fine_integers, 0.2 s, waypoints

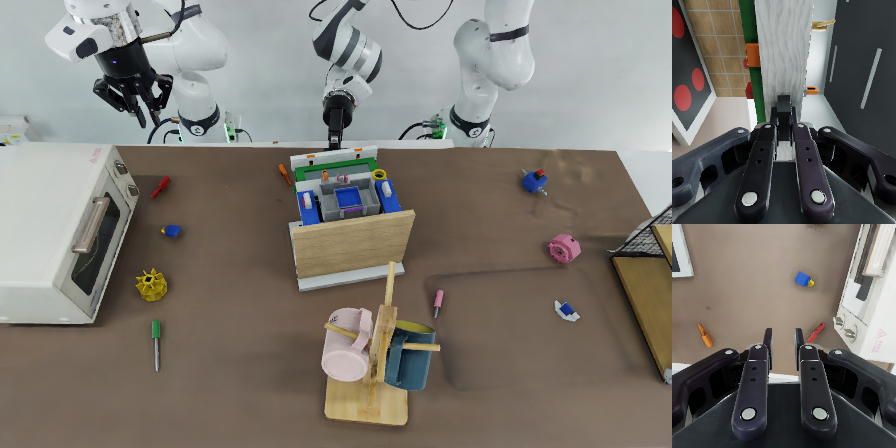R 404 -367 345, 0 0 -100, 12 -99 0, 22. L 321 -15 185, 99 -10 1, -1 0 100, 13. Camera 1031 -35 884, -58 3 -81, 1 100 2
40441,-36666,34517,-31333,-1915,-66,2154,32114,-1521,18467,12437,11250,11411,1255

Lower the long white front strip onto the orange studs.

40441,-36674,34521,-31338,-1920,-60,2185,32014,-1425,16992,12467,11201,11491,48
